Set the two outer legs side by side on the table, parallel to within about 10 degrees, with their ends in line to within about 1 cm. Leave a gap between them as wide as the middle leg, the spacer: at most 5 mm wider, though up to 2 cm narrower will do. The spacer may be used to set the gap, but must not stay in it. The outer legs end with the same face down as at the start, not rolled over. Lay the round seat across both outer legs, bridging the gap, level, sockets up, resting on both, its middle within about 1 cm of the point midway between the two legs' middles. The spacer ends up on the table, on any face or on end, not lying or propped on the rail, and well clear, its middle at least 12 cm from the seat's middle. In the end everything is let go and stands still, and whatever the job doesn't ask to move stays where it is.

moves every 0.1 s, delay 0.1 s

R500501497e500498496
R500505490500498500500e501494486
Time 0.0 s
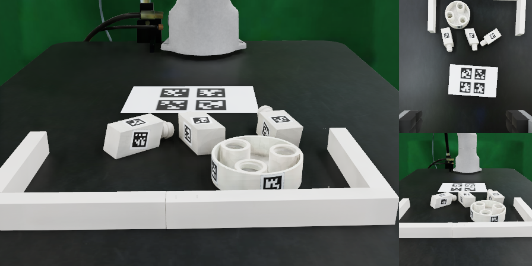C523 R506491433501600500400501495078e501403545

R500512479500496500500e501489471
R499520469500494499500e502485455
R498527463500493499500e503486444
R497533459500493499500e503489436
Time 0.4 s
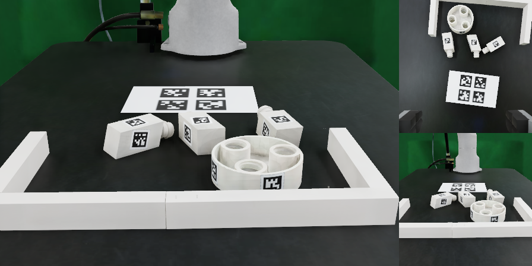C523 R506498422501600500401501487078e502399530

R497541457500492500500e502494428
R496548457500491500500e502501424
R495555460500491500500e502508423
R494558464500491500500e501515426
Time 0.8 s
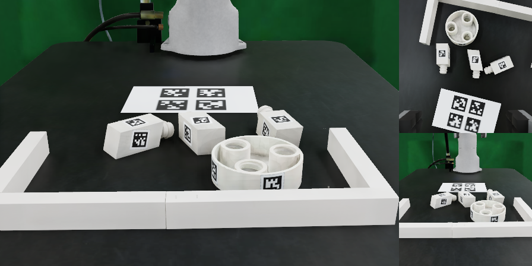C523 R504518405501600500403501474078e503400501

R494560469500492500500e501521430
R494558475500493500500e500525438
R494553481499493500500e500526448
R496545487499494500500e500524459
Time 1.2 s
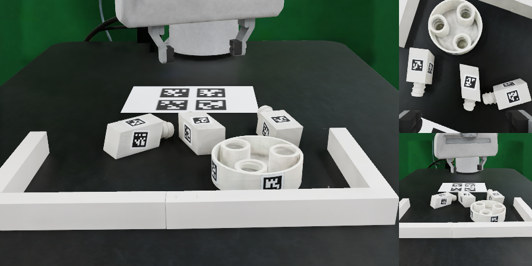C523 R501543395500600500407501463078e503408476

R497534492500496500500e500519471
R498519495e500512483
R498506497e500504494
hold
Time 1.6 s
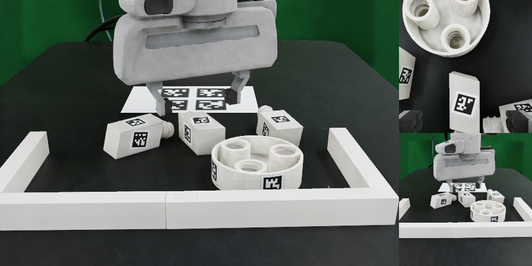C523 R501553393500600500408500460078e503414466

hold
hold
hold
R501513500500499500494
R502526499500499500494
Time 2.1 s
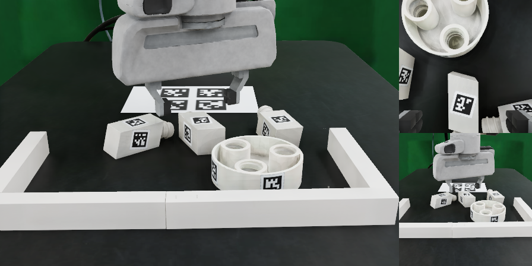C523 R500554393500600501409501459072e503415464

R502527498499500500489
R501517497499500500489
R500503498500500500489
R500501499500500500489
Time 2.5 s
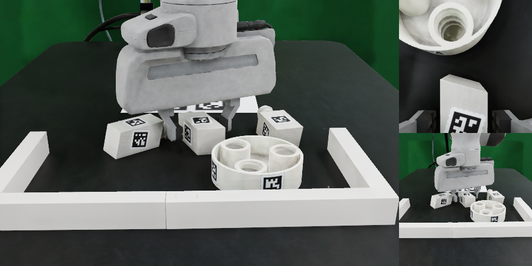C523 R501561393500600500409500459056e503419460

R500501499500500500489
R500501499500500500489
R500501499500500500489
R500501499500500500489
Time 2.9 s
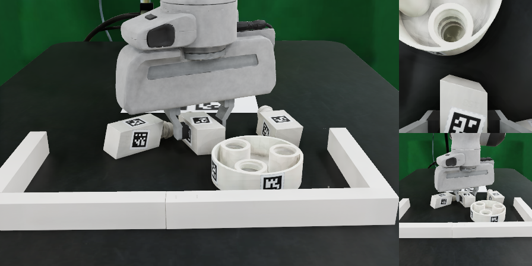C523 R501561392500600500409500459033e503419460

R500501499500500500489
R500501499500500500494
R500501499500500500494
R500494500500500500494
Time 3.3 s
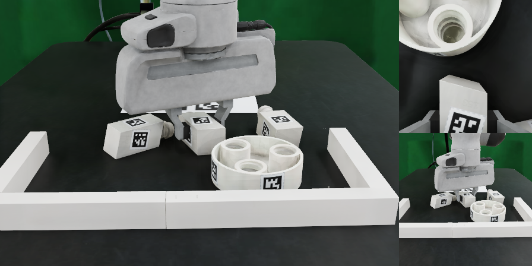C523 R501561392500600500409500459033e503419461

R500487500500500500504
R500466501
R500452502
R500466503
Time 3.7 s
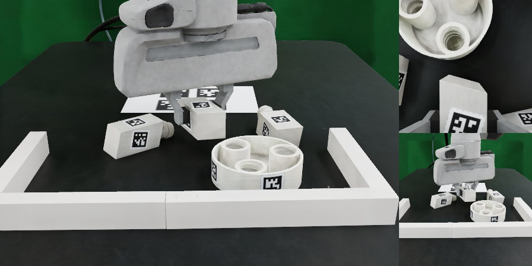C523 R501550392501600499409500459033e503415465

R500491503
R500508501
R500502499
R500496499
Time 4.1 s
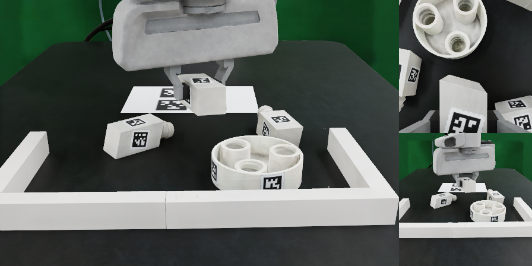C523 R501548392501600500409500459033e503412469

R500498501
hold
hold
R514499505
R529499510
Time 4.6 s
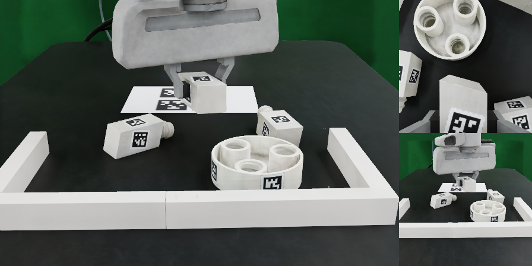C523 R502548392500600500409500459033e504411470

R538499512
R523498508
R518499506
R525499508
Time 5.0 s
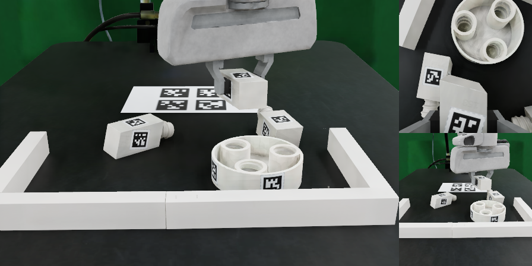C523 R514548396500600500409500459033e509410471

R537499512
R525498508
R519498506
R524499508
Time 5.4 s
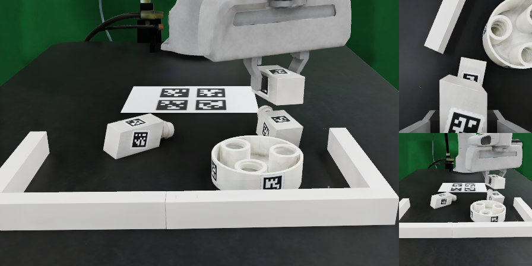C523 R525548399500600500409500459033e512410473

R536499512
R525499508
R514507504
R512514504
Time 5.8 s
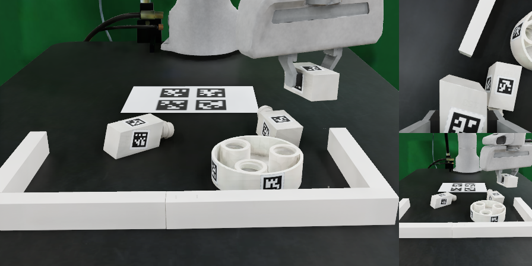C523 R536548403500600500409500459033e516410473

R514515504
R508513501
R499511498
R498514499
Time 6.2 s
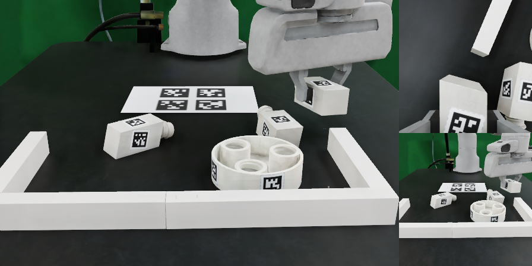C523 R540555404500600500409500459033e518413469

R500511499
R500507499
R500506499
R500506500
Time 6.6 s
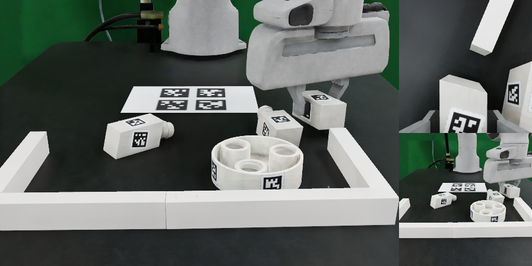C523 R540559404500600500409500459033e519416466

R500506499
R500505499
R500505499
R500503500
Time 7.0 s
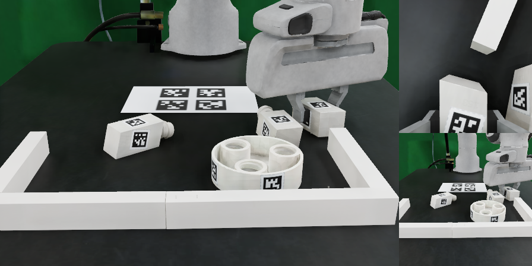C523 R540561404500600500409500459033e520417465

hold
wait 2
R500500500500500500515
R500500500500500500515
R500500500500500500512
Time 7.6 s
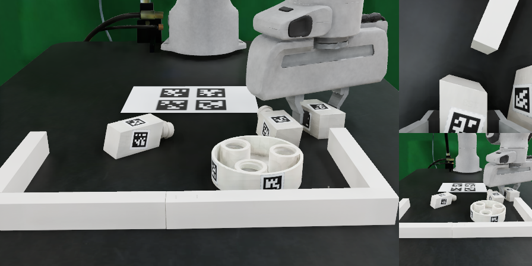C523 R540561404500600500409500459048e520418464

hold
hold
hold
hold
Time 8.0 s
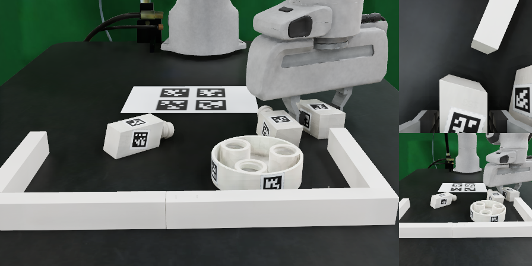C523 R540561404500600500409500459047e519416466

hold
R500482500
R500465500
R490465495501503500500
R481481490501507500500
R485500492501505500500
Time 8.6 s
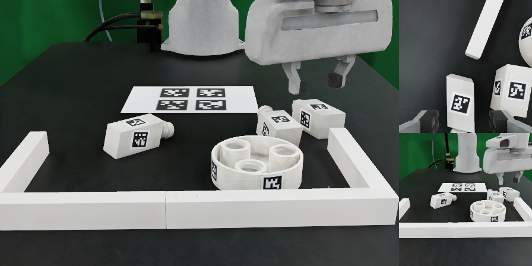C523 R536550401500600500407500464047e516411472

R490504493500504500500
R491504493500505500500
R485505490500505500500
R488504492500504500500
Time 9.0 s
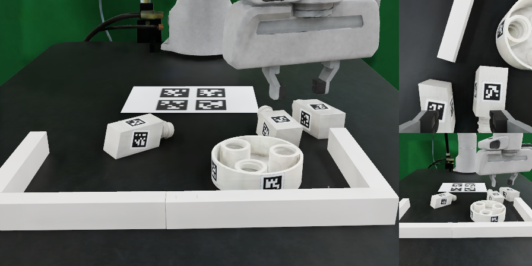C523 R530552398500600500404500471047e515412470

R494503495500503499500
R495502495
R494503496501502500500
R495502496
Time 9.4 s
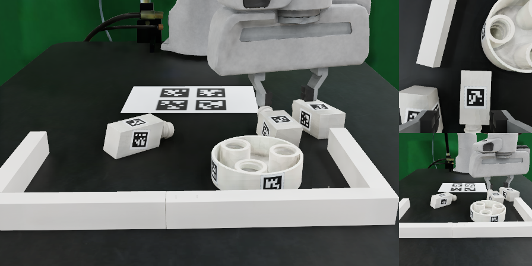C523 R528553396500600500403500474047e514414468

R495502496500502500500
R494502496500502499500
R496502498
hold
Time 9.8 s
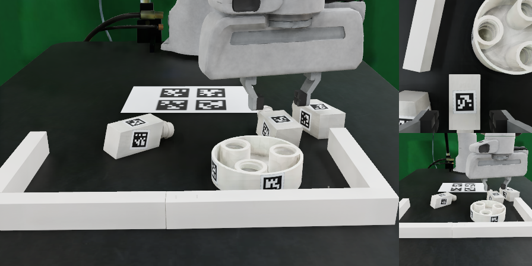C523 R525553394500600500403500477047e514414467

R502499500
hold
hold
hold
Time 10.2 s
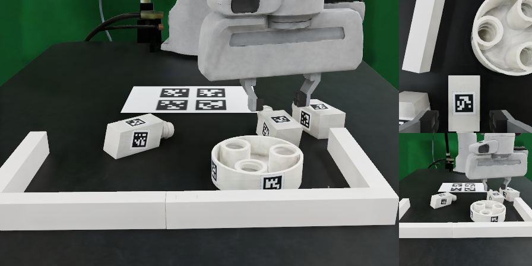C523 R526553394500600500403500476047e514416465

R500512500
R500524500
R501526499
R501517499
R501503499499501500494
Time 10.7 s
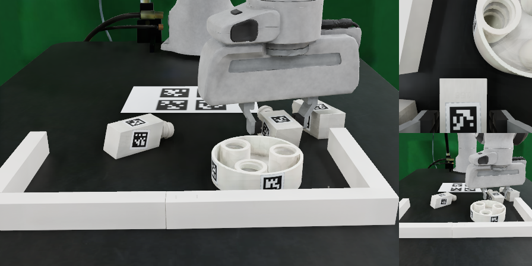C523 R526562394500600500403500476047e515419461

R500500499500501500494
R500500500500500500489
R500500500500500500489
R500500500500500500489
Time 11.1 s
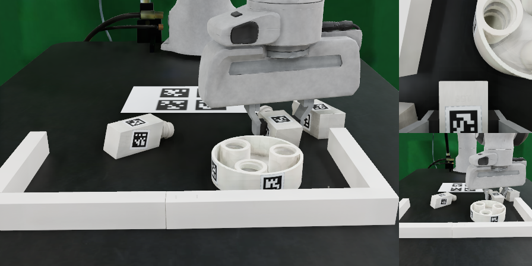C523 R526562394500600500403500477034e515419461

R500501500500500500494
R500501500500500500494
R500493500500500500494
R500487500500500500504
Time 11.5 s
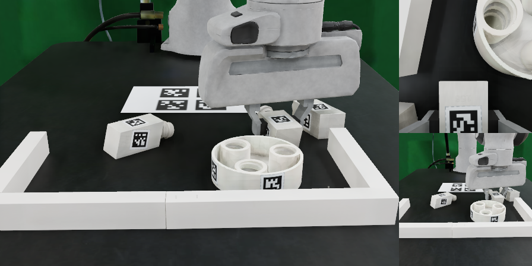C523 R526561394500600500403500477034e514418463

R500467501
R499454502
R499468502
R499492502
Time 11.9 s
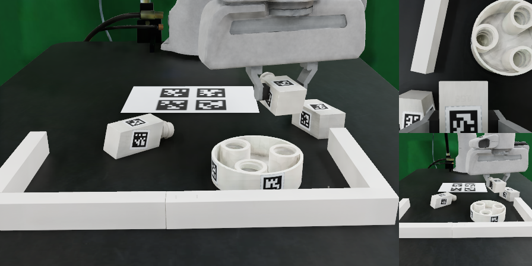C523 R526545394501600500403501477034e513412469

R500510501
R500504499
R501497499
hold
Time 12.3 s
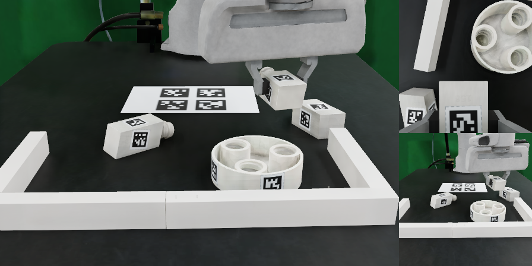C523 R526548394501600500403501477034e513412470

hold
hold
R491500496500508501500
R482500492500517500500
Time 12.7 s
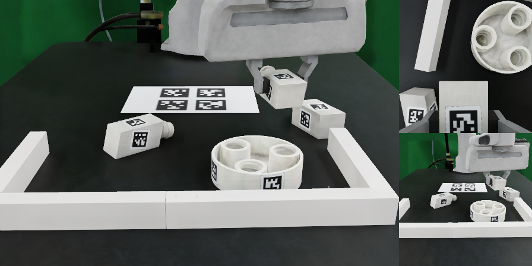C523 R525548394500600500402500482034e513412470

R477500489500519500500
R480501489500519500500
R481501490500519500500
R481501490500518500500
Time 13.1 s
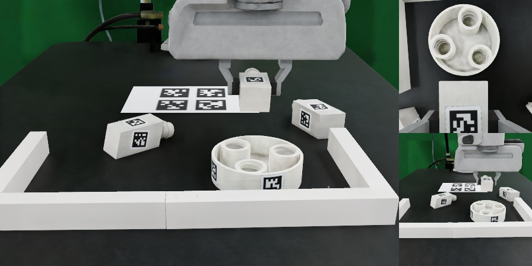C523 R515547389500600500401500512034e511413469

R480501490500518500500
R480501489500519500500
R480501489500519500500
R480500489500519500500
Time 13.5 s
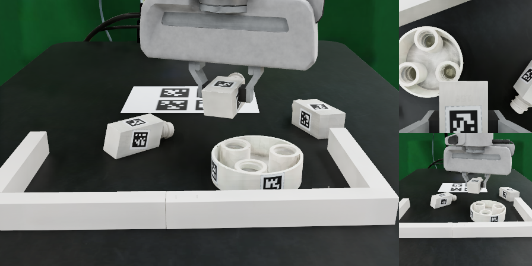C523 R506548385500600500408500539034e511414466

R481500490500519499500
R480501490500518499500
R480501490500518500500
R480501489501519500500
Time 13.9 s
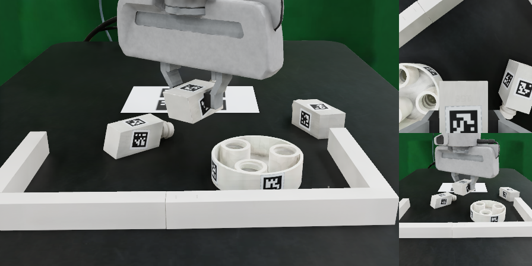C523 R497548381500600499423500564034e510416464

R485505491501515500500
R489510493500511500500
R491513495500510500500
R490512494499509500500
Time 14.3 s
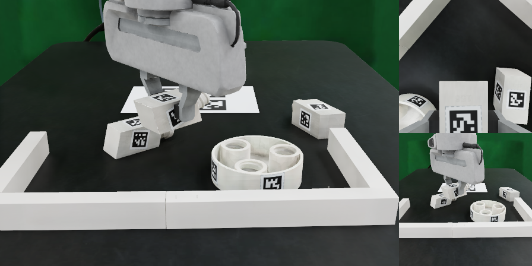C523 R492551379500600500437500578034e509419460

R493513495500505500500
R498516498
R502516499
R501511498
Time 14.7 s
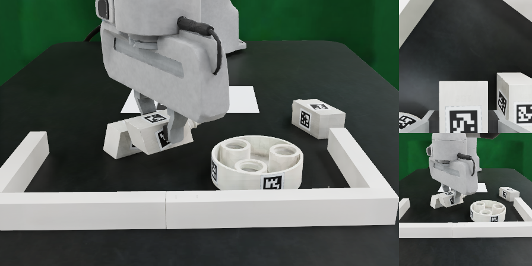C523 R490557378499600501441499581034e510423457

R499508499
R500507499
R500507499
R500507499
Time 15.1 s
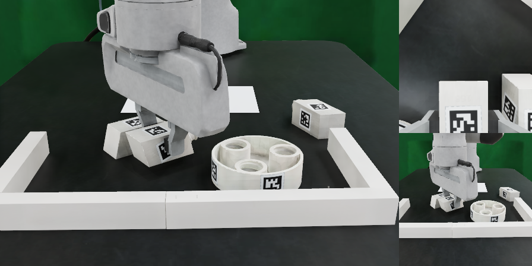C523 R490559378499600501441499581034e510425455

R500508499
R500507499
R500504499
hold
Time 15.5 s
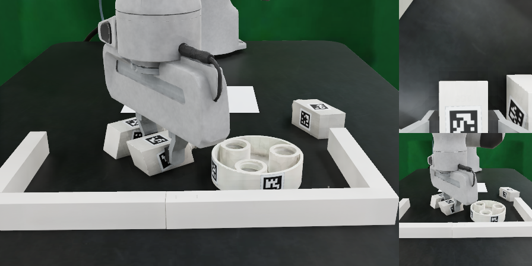C523 R490562378499600501441499581034e509426454

hold
hold
hold
hold
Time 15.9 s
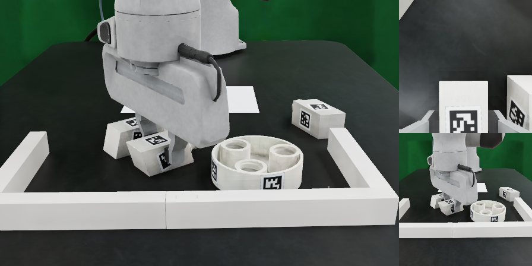C523 R490562378500600500441499581034e509426454

R500500500499500500514
R500500500499500500514
R500501500500500500511
R500500500
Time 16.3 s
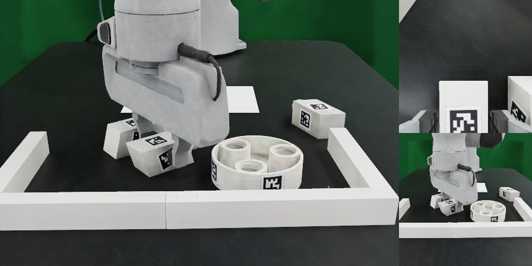C523 R490562378500600500441500581049e509426454

hold
hold
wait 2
R500482500
R500464501
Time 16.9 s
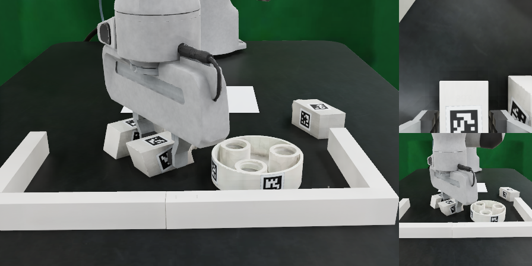C523 R490560377500600500441500580047e509425455

R506467501500495500500
R512486501501490500500
R513502499501488501500
R512498497500488500500
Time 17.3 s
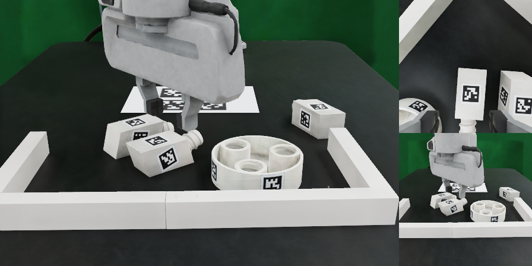C523 R494552377500600501431500572047e510420460

R515495497499485500500
R518499498500483500500
R520503498500482500500
R518503496500482500500
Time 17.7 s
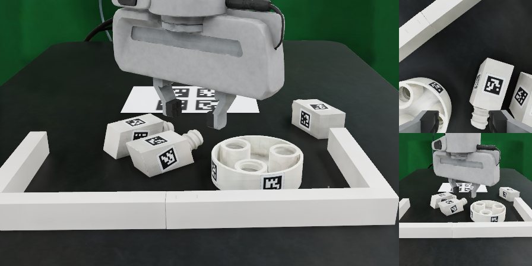C523 R502551376500600500415500553047e511420460

R517503496500482500500
R518502496500482500500
R519502497500482500500
R518502496500482500500
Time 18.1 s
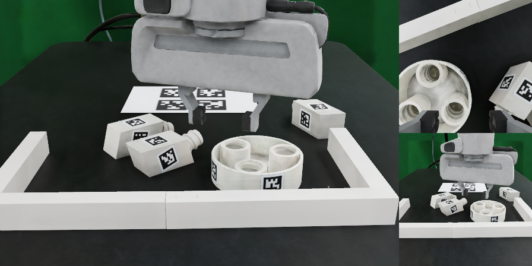C523 R510551374501600500404500527047e511421459

R518503496500482500500
R518503496500482500500
R517502497500484500500
R514502497500487500500
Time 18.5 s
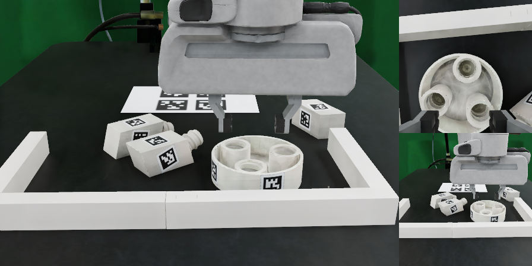C523 R518552373501600500400501501047e512422458

R510501497500489501500
R505501499500494501500
R505501499500496500500
R506501499500494500500
